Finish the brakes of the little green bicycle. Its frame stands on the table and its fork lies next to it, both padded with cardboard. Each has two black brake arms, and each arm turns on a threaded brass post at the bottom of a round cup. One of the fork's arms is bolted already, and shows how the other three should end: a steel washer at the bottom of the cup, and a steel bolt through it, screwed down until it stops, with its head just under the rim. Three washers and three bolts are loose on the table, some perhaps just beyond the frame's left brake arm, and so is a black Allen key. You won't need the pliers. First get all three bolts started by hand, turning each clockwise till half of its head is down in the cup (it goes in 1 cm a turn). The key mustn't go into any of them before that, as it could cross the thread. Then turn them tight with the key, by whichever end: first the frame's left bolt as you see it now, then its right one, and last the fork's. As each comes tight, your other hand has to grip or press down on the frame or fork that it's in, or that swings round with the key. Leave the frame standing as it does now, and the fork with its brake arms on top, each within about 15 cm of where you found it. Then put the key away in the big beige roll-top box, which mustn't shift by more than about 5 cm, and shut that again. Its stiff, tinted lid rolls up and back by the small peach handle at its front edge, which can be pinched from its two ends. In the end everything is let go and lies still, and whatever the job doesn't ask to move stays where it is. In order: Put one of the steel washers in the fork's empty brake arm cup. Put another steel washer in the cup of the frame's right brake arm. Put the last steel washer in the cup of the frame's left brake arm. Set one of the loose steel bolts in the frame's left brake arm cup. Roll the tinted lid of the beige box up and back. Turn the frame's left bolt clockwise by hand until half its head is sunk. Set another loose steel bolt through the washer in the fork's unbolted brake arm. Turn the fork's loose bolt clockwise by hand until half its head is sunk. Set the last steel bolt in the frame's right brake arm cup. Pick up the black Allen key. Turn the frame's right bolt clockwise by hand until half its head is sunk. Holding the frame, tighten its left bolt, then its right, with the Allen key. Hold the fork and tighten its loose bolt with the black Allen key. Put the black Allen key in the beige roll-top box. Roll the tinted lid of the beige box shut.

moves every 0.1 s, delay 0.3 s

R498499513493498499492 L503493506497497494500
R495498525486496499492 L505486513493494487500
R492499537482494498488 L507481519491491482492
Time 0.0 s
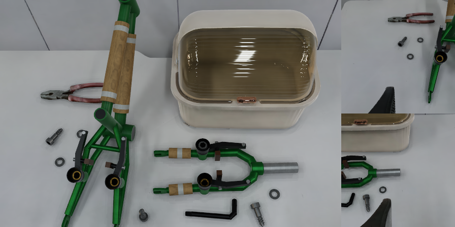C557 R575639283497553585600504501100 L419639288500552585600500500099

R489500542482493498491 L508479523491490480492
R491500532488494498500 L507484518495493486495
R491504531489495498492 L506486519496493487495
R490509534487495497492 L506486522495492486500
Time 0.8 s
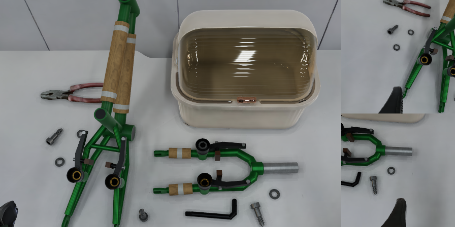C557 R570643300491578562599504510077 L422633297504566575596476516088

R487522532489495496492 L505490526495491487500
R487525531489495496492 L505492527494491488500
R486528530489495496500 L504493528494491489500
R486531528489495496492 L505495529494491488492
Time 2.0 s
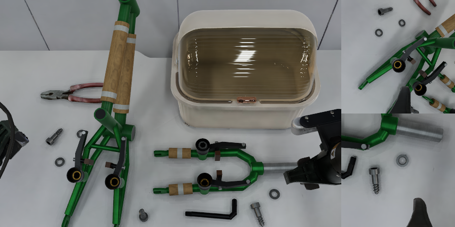C557 R558672324494598521597501522048 L426631320511580559572453551076

R487542507491494496493 L502507532494488489500
R489542505491495496494 L501510532494488489500
R489542503492495497500 L501509532495488490500
R493528503495496498500 L500514535493487489492
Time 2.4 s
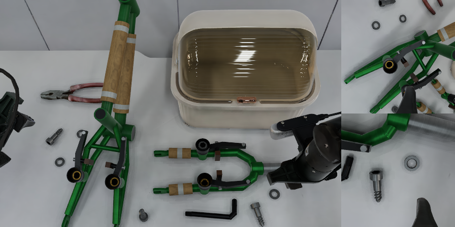C557 R553687328497600507596501527039 L427635331513585551558452566068

R496514503498497499500 L500518538492485488492
R498504503 L500514530494488491500
R498502502 L500516529494488491500
R499502501 L500519532493486490500
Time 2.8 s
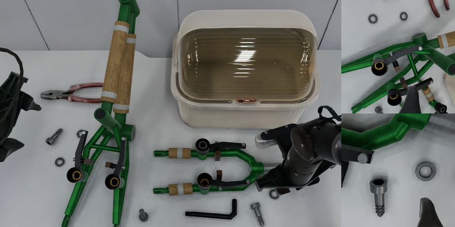C557 R551697328499600499595501530037 L427639339516588546545452576063

R499502501 L499516528495488491500
L499520528494487491493
L499523530493487491493
L499521526494488492500
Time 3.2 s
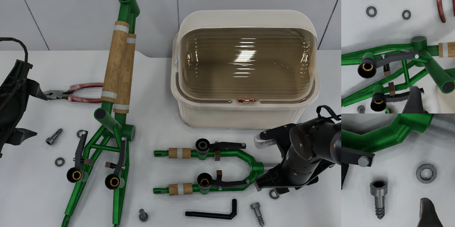C557 R551698328499600499595501531037 L428647349519590539527457586061

L499524526494487492495
L498527527493486492495
L498524525494487493500
L498527524493487493500
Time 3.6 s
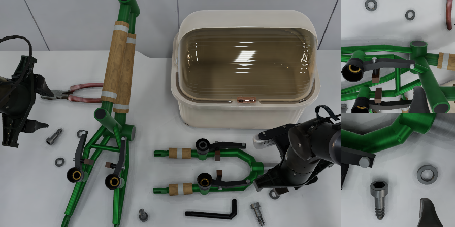C557 R551698328500600499595501531037 L428654356521592534515463592053

L498530524493486492500
L498528522494487493500
L498531521493486493493
L498534521492486493493
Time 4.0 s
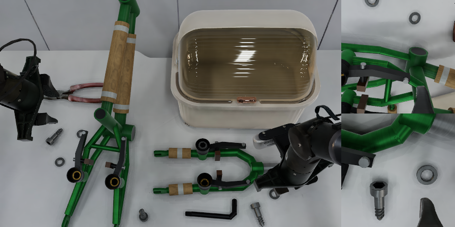C557 R551698328500600500595500532037 L428665363523593528498472596050

L498531519493487493500
L498534517493486493500
L498534516493486494500
L498533515493487494500
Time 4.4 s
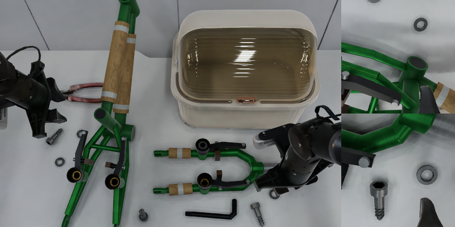C557 R551698328500600500595500532037 L427675368526594523484481597044

L498522511496490496500
L498518509497492496492
L498516508497492497492
L498516508497493497500
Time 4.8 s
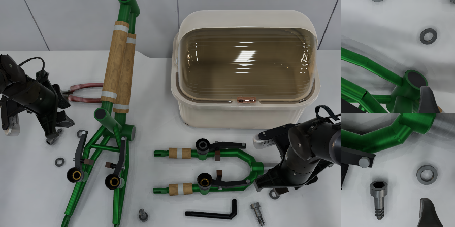C557 R551698328500600500595500532037 L427686372528594518471490595044

L498515507497493497500
L498513506498494498500
L499510506498495498500
L499509506498495498500
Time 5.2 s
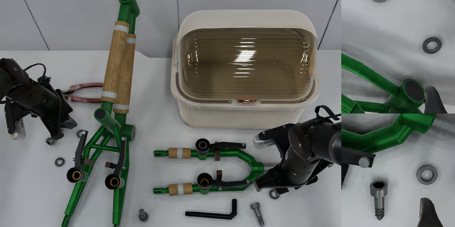C557 R551698328500600500595500532037 L427692373529594516464495593036

L499508506498496498500
L499509505498496498500
L499507504499496498500
L499505503499497498500
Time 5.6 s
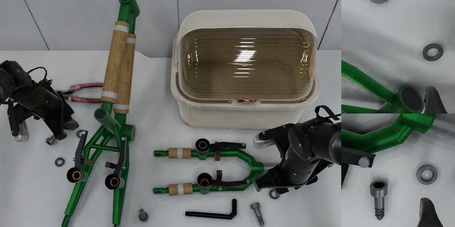C557 R551698328500600500595500532037 L427695375529594515460498592036

L499502502
L499501502
L499500502
L499500502
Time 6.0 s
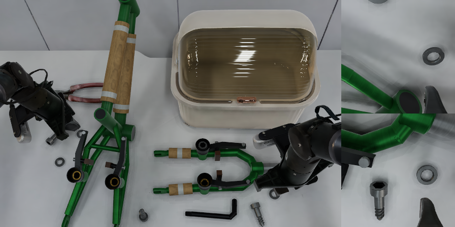C557 R551698328500600500595500532037 L427697375530594514458499591036

hold
hold
hold
hold
hold
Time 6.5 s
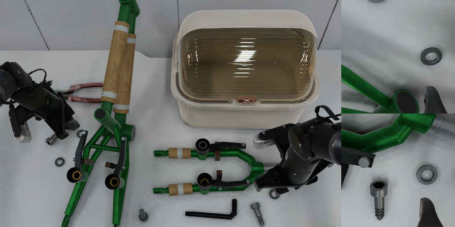C557 R551698328500600500595500532037 L426697376531594515457500590036

R496511501 L501512498
R494520502 L502521496
R492525502 L503525494
R493522502 L503525493
R495515501 L503518494
R497512500 L504515495
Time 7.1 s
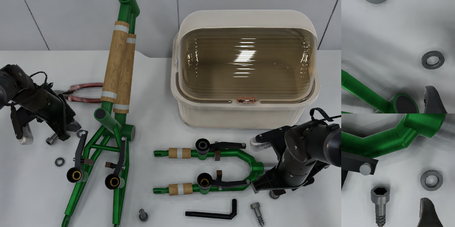C557 R549702329500600499594500533037 L427700376531594515456500590036

R498511500 L504513496
R499510500 L504512496
R500510499 L504512496
R500508499 L505511496
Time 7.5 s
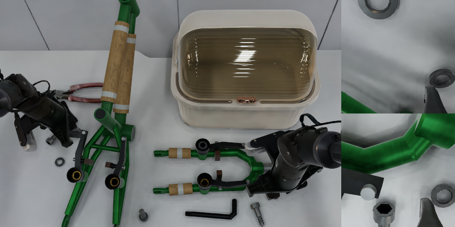C557 R548708329500600500594500533037 L427706375531594515455500589036

R500507499 L505510496
R500507498 L506509496
R500506498 L506508496
R501505498 L506508496
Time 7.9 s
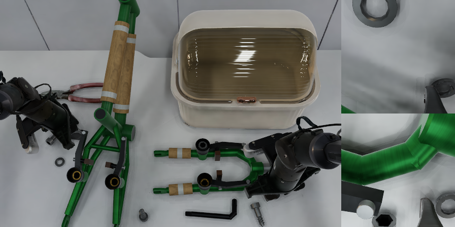C557 R547711330500600500594500533037 L427709375531594516455500589036

R501505498 L505506496
R500505498 L505505496
R501505498500501499463 L504504496500502501464
R501505498500501499463 L504504496499502501464
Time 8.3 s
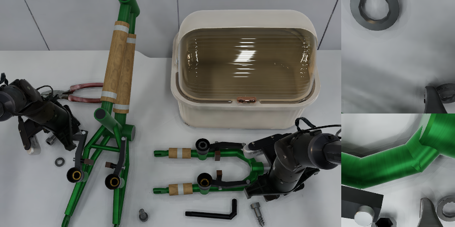C557 R547711330500600500594500533037 L427710375531594516455500589036

R500505497499502500478 L504505495499502500478
R500505497499501500478 L504504495499502500478
R500505497499501500478 L504504496499502501478
R500505496 L504504496
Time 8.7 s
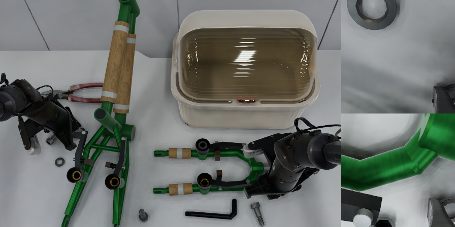C557 R547711330500600501594499533023 L427710375531594516455499589022

R500505497 L503504496
R500505497 L501504495
R500505497 L500503496
R500505497 L500503496
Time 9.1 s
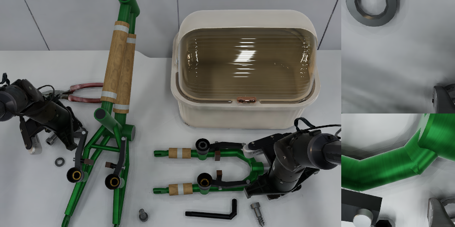C557 R547711330500600501595499533023 L428710375531594516456499590022

R500505497 L500503497
R500505496 L500503497
R500505497 L500503497
R500505497 L500503497
R500505497 L500503497
R496482500500500500490 L496480495500500500490
R492459503501499500490 L492457493501500500490
R477449508503492501490 L495439491507506501490
R465446512504486502490 L498427495514510501490
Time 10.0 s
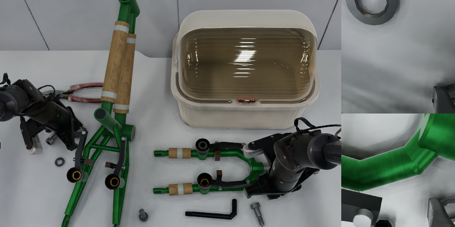C557 R547711330500600501594499533023 L428710375531594516456499590022

R460458508503483502490 L499436492516512502490
R460466502502483501490 L501447487514513502490
R465473499501485501490 L502457486512511501490
R464477496500485500490 L503461483512512501490
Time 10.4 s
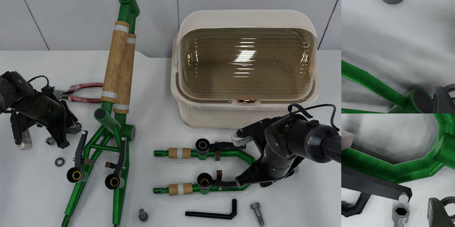C557 R538697335499600506589498545023 L429692370531593521466491594022

R462481493498484500490 L504462479513513502490
R467486491497486499490 L503468482512511502490
R468493487496486498490 L503472479512512502490
R467498483495485497490 L505475475512513503490
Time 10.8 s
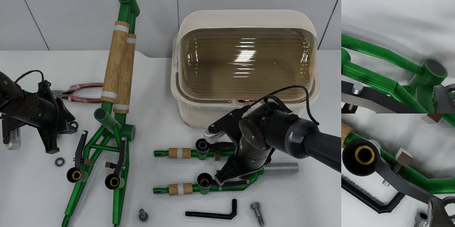C557 R525689336498600508579497561023 L432682361534591524482481597022

R472499485495487497490 L503479478510511502490
R484498489496492498490 L504485476509512502490
R495497494497497499490 L505489474509513502490
R501497496 L505492472509513503490
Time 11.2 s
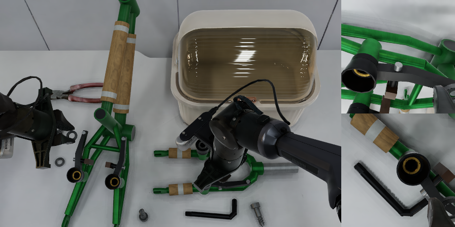C557 R513689333499600504567497574023 L434676351536590526497473596022

R501497497 L504495477507510502490
R501497497 L502498484505507501490
R501497497 L500499489504505501490
R501497498 L500498493504504501490
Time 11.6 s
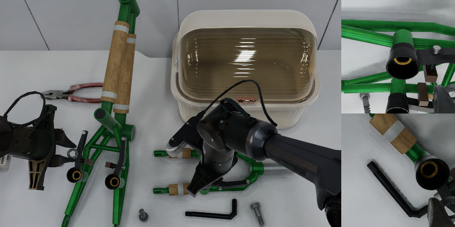C557 R512689332500600503565498576023 L436676341538589525511469594022

R500498499 L499496496504503500490
R500498500 L499495498504502500490
L499495499504501500490
L499495500504501500487
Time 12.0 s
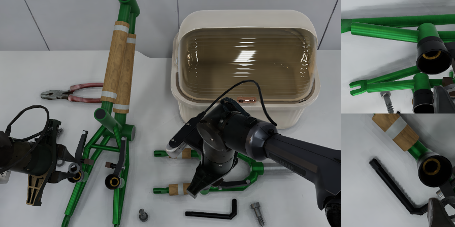C557 R512689331500600501565499576023 L437679334539589522519469593022

L499495500504501500500
L499495500504501500500
R500500500 L500500500500500500500
L500500500
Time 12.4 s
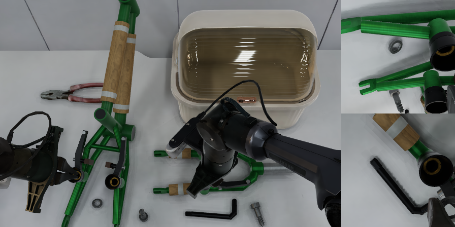C557 R512689331500600501565499576023 L438680331540589521523469592000

L500498502
L499498503
L498496505
L497496506
